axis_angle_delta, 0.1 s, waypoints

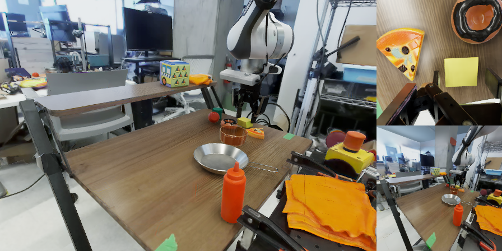R 586 -296 28, -1 -1 -100, 99 -15 -1, 62. Camera 256 412 292, 60 -70 -38, -74 -67 6

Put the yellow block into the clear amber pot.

position: 0.0 0.0 -0.4; gripper: 2.3
